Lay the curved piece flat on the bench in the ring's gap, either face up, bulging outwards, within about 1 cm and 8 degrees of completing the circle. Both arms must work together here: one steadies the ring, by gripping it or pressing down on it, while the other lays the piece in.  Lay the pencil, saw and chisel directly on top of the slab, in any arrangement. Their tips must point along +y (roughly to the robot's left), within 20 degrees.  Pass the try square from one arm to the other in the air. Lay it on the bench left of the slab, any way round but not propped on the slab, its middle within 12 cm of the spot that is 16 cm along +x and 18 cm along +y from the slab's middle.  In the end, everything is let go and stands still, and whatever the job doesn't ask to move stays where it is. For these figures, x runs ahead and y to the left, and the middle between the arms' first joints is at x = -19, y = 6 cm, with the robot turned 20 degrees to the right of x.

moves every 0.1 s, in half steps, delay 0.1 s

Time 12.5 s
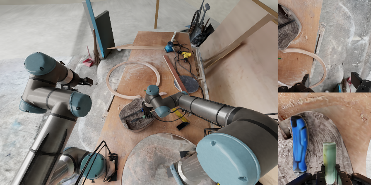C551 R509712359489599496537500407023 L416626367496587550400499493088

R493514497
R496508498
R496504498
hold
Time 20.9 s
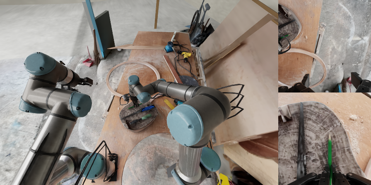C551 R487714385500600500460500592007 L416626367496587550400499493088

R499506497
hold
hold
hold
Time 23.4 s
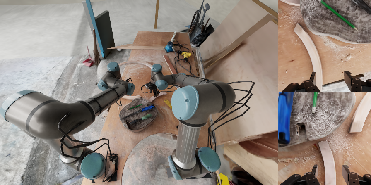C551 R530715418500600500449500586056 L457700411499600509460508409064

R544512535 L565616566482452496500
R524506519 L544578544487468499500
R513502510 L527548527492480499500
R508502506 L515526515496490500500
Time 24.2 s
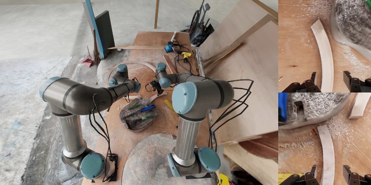C551 R537717423500600500448500585058 L466716421500600500483500401060

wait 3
R500524500 L502524501
R502548501 L503548503500498500500
R500570500 L503570503
R501584498 L504584502
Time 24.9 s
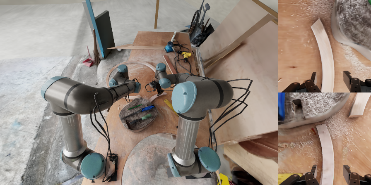C551 R537719424500600500448500585058 L467719421500600500483500401060

R501576498 L502574501
R501564498 L500562500
R502542496500500500460 L500542500500500500460
R502526496500500500460 L500526500500500500460
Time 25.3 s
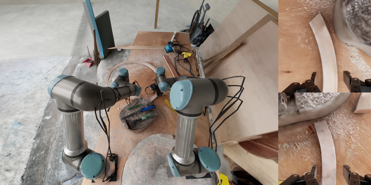C551 R537728424500600500448500585058 L467728421500600500484500401060

R501512498500500500460 L498514499500500500460
R501506498 L498506499
R501500498500500500460 L499500497500500500460
R501498498500500500467 L498496499500500500466
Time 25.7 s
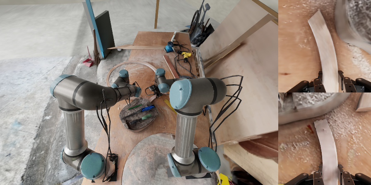C551 R537730424500600500448500585033 L467730421500600500484500401035

R501474498500500500468 L499494497500500500465
R501450498500500500468 L499494497500500500465
R501402498500506500490 L499494497
R500360500500512500490 L499494497
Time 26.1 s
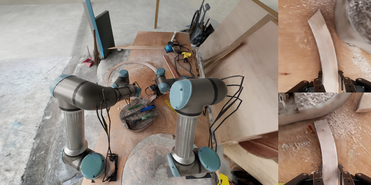C551 R537728424500600500448500585033 L467730421500600500484500401035

R497348501500544500490 L499494497
R497348503500574500490 L499494497
R494382504500602500490 L500494500
R493416506500620500490 L500496500
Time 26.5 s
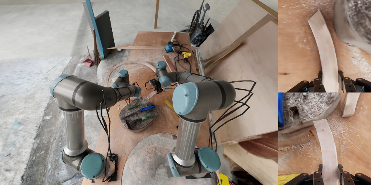C551 R537711424500600500461500592033 L467730421500600500484499401035

R491446505500632500490 L501496503
R491466505500636500490
R491476505500640500490
R491480505500640500490
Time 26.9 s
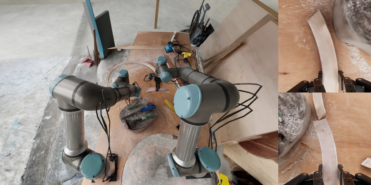C551 R537704425500600500514500599033 L467730420499600499484499401035

R490482507500640500490
R490484507500640500490
R490484507500640500490
R490484507500640500490
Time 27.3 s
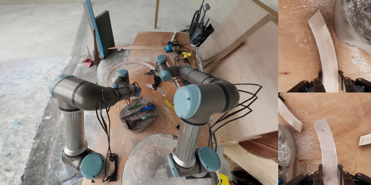C551 R536702426500600500567500575033 L467729421500600500484500401035

R489486506500642500490
R489486506500642500490
R491488505500642500490
R491488505500640500490
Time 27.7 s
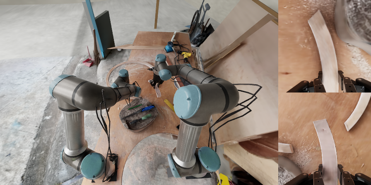C551 R535700427500600500597500524033 L467729421500600500484500401035

R491488505500640500490
R490490507499640502490
R490522507499638502490
R490556507499634502490
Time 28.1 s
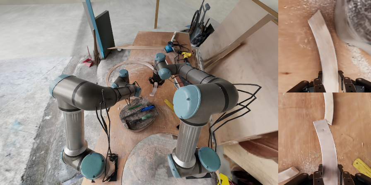C551 R534698428500600500594500466033 L467729421500600500484500401035

R491602505499604502490
R493640501500576500490
R495638498498546499490
R497626497498526499490
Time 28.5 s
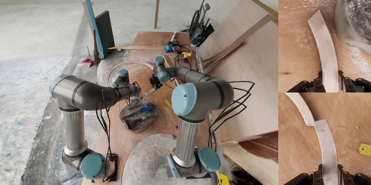C551 R533708429500600500569500427033 L467729421500600500484500401035

R497588497498512499490
R499556497
R499532497
R499516497
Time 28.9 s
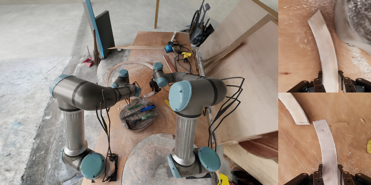C551 R533720429500600500563500422033 L467729421500600500484500401035

R499508497
R499504497
hold
hold
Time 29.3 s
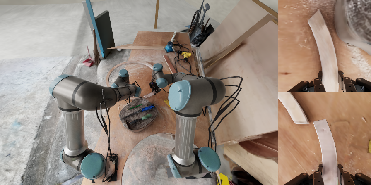C551 R533722428500600500563500422033 L467729421500600500484500401035

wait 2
R487502514
R477508527500502500490
R465516539
R459522549
R463530545
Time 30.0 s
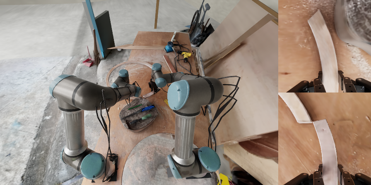C551 R530723431500600500562500422033 L467729421500600500484500401035

R468534538
R476536529
R481536522
R486528516
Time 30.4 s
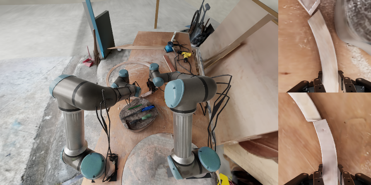C551 R526727435500600499562499422033 L467729421500600500484500401035

R491518511
R494510508
R498504505
R498502504
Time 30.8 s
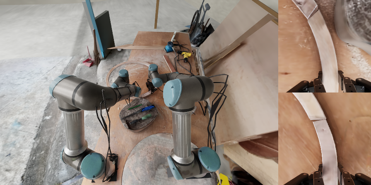C551 R525730437500600499562499422033 L467729421500600500484500401035

hold
hold
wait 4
R500500500500502500522
R500498500500502500522
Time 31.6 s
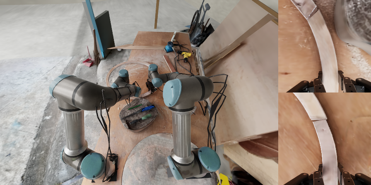C551 R525730437500600500562500422033 L467729421500600500484500401035

R500498500500502500522
R500498500500500500522
R503474497500500500518
R504450495
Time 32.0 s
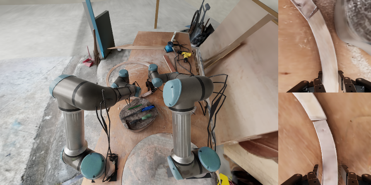C551 R525730437500600500561500421053 L467729421500600500484500401035

R526430461 L500500500500500500520
R549416430502502501500 L500500500500500500520
R576434387500504500500 L500498500500500500520
R597454355500506500500 L500498500500500500520
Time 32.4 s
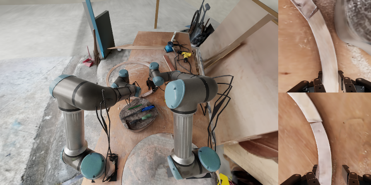C551 R527723433500600500561500421054 L467729421500600500484500401038

R610474334500506500500 L499476497500502500515
R617486324500506500500 L499452497
R619492319500506500505 L505416483500532500500
R621496315500506500505 L509388469500560500500
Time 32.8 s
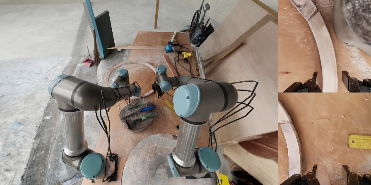C551 R540718415500600500559500420054 L467727421500600500483500401055

R621498315500508500506 L518386449500600500500
R622500313500508500506 L523390434500632500500
R622500313500508500500 L526400422500652500500
R622500313500506500500 L526410415500664500500
